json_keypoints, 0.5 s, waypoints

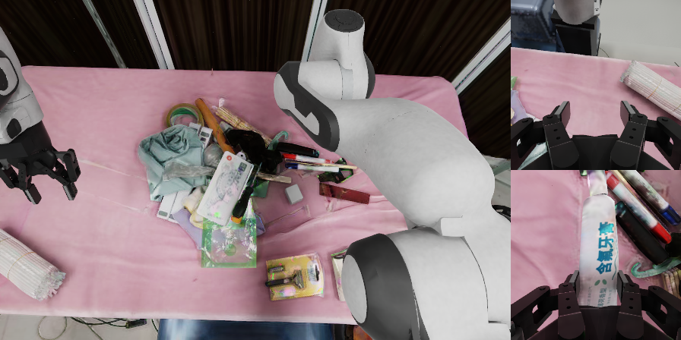R 729 -117 83, 1 1 -100, -63 78 0, 41. L 407 409 233, -56 -12 -82, -20 98 0, 59. Camera 252 5 859, 36 2 -93, 8 -100 1
{"right": {"points": [727.6, -118.3, 202.8, 748.0, -141.0, 82.9, 709.9, -93.6, 82.8]}, "left": {"points": [473.6, 422.6, 332.0, 398.7, 447.5, 233.2, 414.8, 369.6, 233.4]}}

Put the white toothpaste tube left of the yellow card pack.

{"right": {"points": [722.6, -127.1, 219.2, 728.3, -135.1, 99.2, 715.6, -118.6, 99.3]}, "left": {"points": [473.1, 422.0, 332.5, 398.2, 447.4, 233.9, 414.2, 369.5, 233.8]}}
